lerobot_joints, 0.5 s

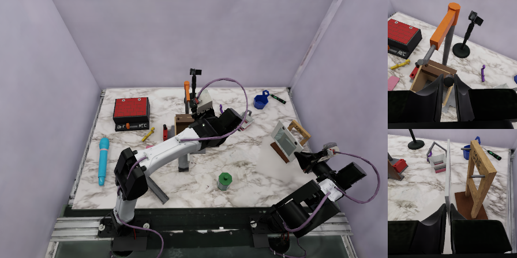R joints -62 67 26 3 -82 -35, 251 -417 159, 93 37 -9, 37 -93 -4, 5. L joints -58 111 107 -45 -74 -58, 370 7 289, 92 35 -19, 39 -91 18, 16. Camera -158 45 954, 56 -2 -83, -2 -100 2
{"right_j1.pos": -62.2, "right_j2.pos": 67.2, "right_j3.pos": 26.4, "right_j4.pos": 3.1, "right_j5.pos": -82.0, "right_j6.pos": -34.6, "right_grip.pos": 6, "left_j1.pos": -58.4, "left_j2.pos": 111.0, "left_j3.pos": 107.0, "left_j4.pos": -44.5, "left_j5.pos": -74.3, "left_j6.pos": -58.2, "left_grip.pos": 18}

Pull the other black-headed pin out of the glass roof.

{"right_j1.pos": -62.8, "right_j2.pos": 73.0, "right_j3.pos": 32.8, "right_j4.pos": -2.7, "right_j5.pos": -82.7, "right_j6.pos": -38.1, "right_grip.pos": 0, "left_j1.pos": -56.6, "left_j2.pos": 113.6, "left_j3.pos": 103.3, "left_j4.pos": -39.2, "left_j5.pos": -72.5, "left_j6.pos": -59.3, "left_grip.pos": 0}
